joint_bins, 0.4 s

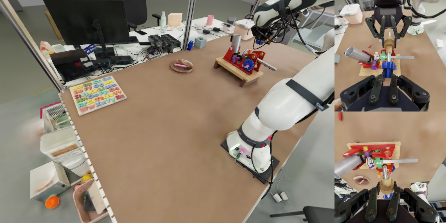R joints 50 -19 -2 -139 25 144 129, 324 -79 326, 6 49 -87, -99 11 0, 44. L joints 8 -13 -55 -126 -47 133 77, 336 31 329, -4 -53 -85, -100 10 -1, 20. Camera 4 1086 669, 47 -45 -76, -62 -78 7

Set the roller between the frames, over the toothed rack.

128 128 128 128 127 128 129 11 126 119 138 121 121 120 138 0
